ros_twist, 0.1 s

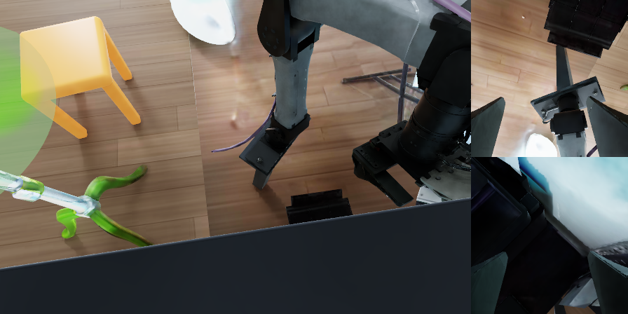R 279 -254 319, 85 1 -53, 1 -100 0, 87. L 206 268 266, 29 -11 -95, -44 -90 -4, 87. Camera 91 -3 698, -21 27 -94, 79 61 0

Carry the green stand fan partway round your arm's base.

right_twist: {linear: {x: 0.000, y: 0.000, z: 0.000}, angular: {x: 0.00, y: 0.00, z: 0.00}}
right_gripper: {position: 0.087}
left_twist: {linear: {x: -0.169, y: -0.148, z: -0.089}, angular: {x: -0.09, y: 0.24, z: -1.12}}
left_gripper: {position: 0.087}
